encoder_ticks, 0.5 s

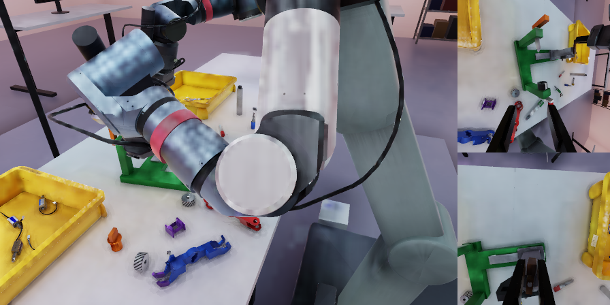R joints -87 -38 68 -73 -62 71 -33, 486 -81 151, 26 1 -97, 5 -100 0, 15. L joints -7 44 15 -129 74 84 61, 285 216 207, 26 -55 -79, 1 -82 58, 45. Camera -87 676 538, 33 -77 -54, -92 -39 -1
1055,1614,2820,1217,1347,2861,1671,15,1967,2545,2222,585,2893,3005,2743,45

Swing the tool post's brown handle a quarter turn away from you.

1059,1604,2818,1213,1314,2827,1518,15,1967,2545,2222,585,2893,3005,2743,45
